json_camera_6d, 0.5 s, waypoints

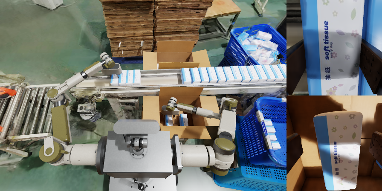R 231 189 1446, 2 52 86, 100 1 -3, 84. L -232 -154 1304, 7 33 94, 100 -3 -7, 55. Camera 1091, -2 -52 -86
{"right": {"position": [0.231, 0.189, 1.446], "rotation": [0.020, -0.856, 0.517, 1.000, 0.007, -0.027], "gripper": 0.084}, "left": {"position": [-0.232, -0.154, 1.304], "rotation": [-0.003, -0.945, 0.327, 0.997, -0.026, -0.066], "gripper": 0.055}}

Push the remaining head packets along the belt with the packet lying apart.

{"right": {"position": [0.231, 0.189, 1.446], "rotation": [0.020, -0.855, 0.517, 1.000, 0.007, -0.027], "gripper": 0.084}, "left": {"position": [-0.202, -0.155, 1.301], "rotation": [-0.002, -0.946, 0.325, 0.997, -0.026, -0.067], "gripper": 0.042}}
